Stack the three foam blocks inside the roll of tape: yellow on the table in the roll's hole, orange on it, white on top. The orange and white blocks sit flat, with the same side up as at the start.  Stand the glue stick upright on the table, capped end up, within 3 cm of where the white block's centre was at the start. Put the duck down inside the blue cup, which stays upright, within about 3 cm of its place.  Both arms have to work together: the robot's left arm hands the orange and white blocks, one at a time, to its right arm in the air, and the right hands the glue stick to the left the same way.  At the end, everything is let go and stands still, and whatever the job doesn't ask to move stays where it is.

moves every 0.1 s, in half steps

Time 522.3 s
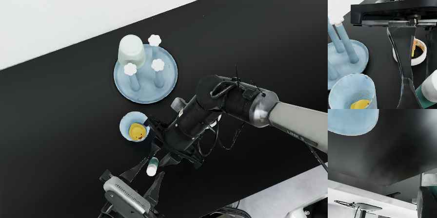C576 R492659261450572452578513439018 L492653259553540575577515438037

L507500514
L504498511
L505498509
L505498509
L505498509
L505498509
L503498508
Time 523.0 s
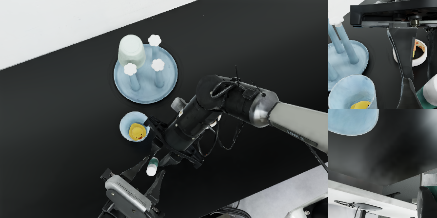C576 R492659261450572452578513439018 L492653260553540575577515438037

L503498508
L504498506
L503498503
L503500503
L502500505
L502498505
L503500503
L502498505
L502498505
L503500503
L503500503
L503500503
L503500503502500501495
L503500503502500501495
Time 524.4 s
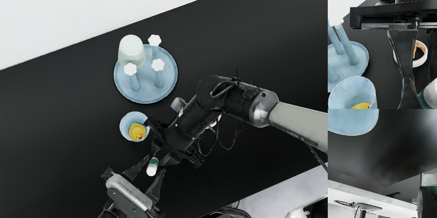C576 R492659261450572452578513439018 L492653260553539575577515438035

L501498503502500501492
L501500503500500500492
L501500503500500500492
L501500503500500500492
